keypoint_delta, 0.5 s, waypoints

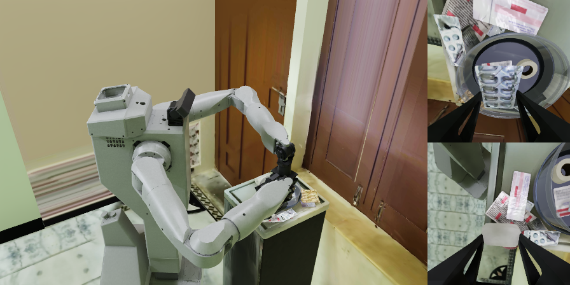R 230 1246 1283, -22 94 27, 78 1 63, 61. L 317 1235 1444, 6 100 3, -67 2 74, 63. Base. Head -6 47. Camera 1309, 0 56 83, 100 0 0

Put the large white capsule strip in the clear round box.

R500500500504500503497500497 L502525499502498496495500504 B500500500 E500501
